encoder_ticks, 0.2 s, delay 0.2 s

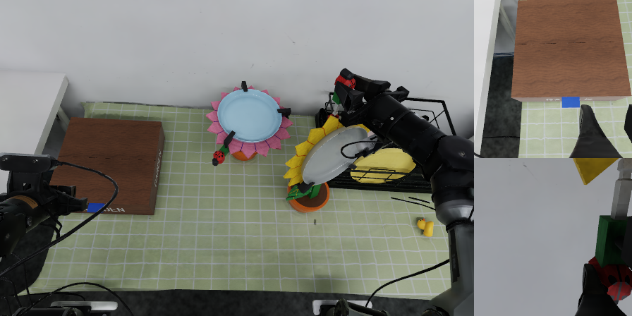R joints -15 75 -63 80 44 91, 403 -254 460, 87 45 -22, -46 89 0, 30. L joints 0 51 -40 0 46 0, 236 297 300, 58 1 -81, -4 -100 -4, 29. Camera 5 -2 893, 47 -7 -88, -1 -100 8
1877,2901,1330,2963,2548,3088,30,2050,2634,1594,2044,2575,2046,29

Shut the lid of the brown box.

1871,2902,1340,2978,2547,3066,16,2050,2633,1594,2044,2576,2046,30
